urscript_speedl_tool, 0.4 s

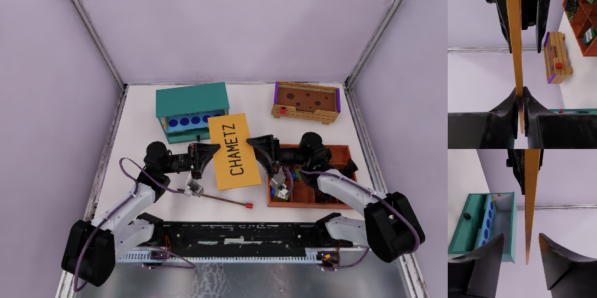R 69 701 399, -100 2 0, -2 -100 3, 52. L -39 692 388, 99 0 11, 0 100 -1, 6. Camera 954, -2 87 49, 100 2 0

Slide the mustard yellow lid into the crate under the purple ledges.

speedl(in_tool([0.000, 0.000, 0.009, 0.00, 0.01, -0.01]), a=5) # right
rq_move(107) # right
speedl(in_tool([0.000, 0.000, 0.000, 0.00, 0.00, 0.00]), a=5) # left
rq_move(255) # left
